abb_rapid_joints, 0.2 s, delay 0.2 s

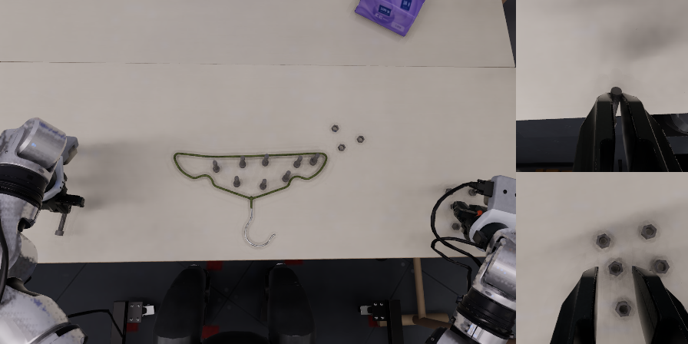R joints -26 -45 -18 15 3 70 39, 325 -364 44, 58 -3 -82, -7 -100 -1, 25. L joints -67 66 -71 38 -43 91 -52, 211 337 50, -25 -1 -97, 5 -100 0, 7. Camera 151 24 719, 26 -1 -97, 15 -99 5
T_ROB_R: MoveAbsJ [-25.9,-44.6,-18.2,15.1,2.8,69.7,39.4], vmax, fine, tool0;
T_ROB_R: g_MoveTo 24.9;
T_ROB_L: MoveAbsJ [-67.0,66.2,-71.3,37.6,-43.4,90.8,-52.1], vmax, fine, tool0;
T_ROB_L: g_MoveTo 6.9;

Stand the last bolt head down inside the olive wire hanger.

T_ROB_R: g_MoveTo 25.1;
T_ROB_L: MoveAbsJ [-52.5,77.8,-41.0,18.6,-96.0,87.0,3.1], vmax, fine, tool0;
T_ROB_L: g_MoveTo 0.0;
